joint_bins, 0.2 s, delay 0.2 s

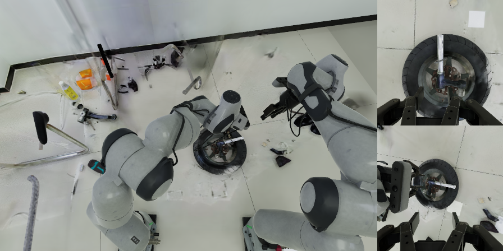R joints -7 -9 -4 -122 21 100 -43, 461 -298 349, -11 39 -91, 41 -82 -40, 64. L joints -34 18 -9 -114 1 135 31, 453 -123 179, 2 -7 -100, -96 -26 0, 48. Camera -34 52 1195, 46 1 -89, 3 -100 0

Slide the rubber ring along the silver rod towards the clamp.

128 128 128 128 128 128 128 186 128 128 128 128 128 128 128 139
